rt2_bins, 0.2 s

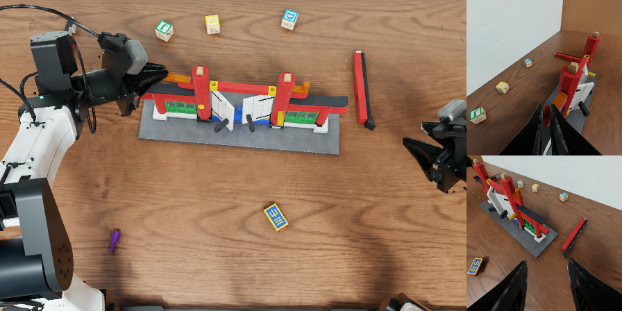R 306 -278 218, 67 55 -50, 64 -77 0, 43. L 433 161 193, 46 -83 -31, -88 -48 -2, 11. Camera 31 37 885, 33 -1 -94, 1 -100 1

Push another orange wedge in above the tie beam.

0 128 128 128 128 128 128 133 128 128 128 128 128 128 255
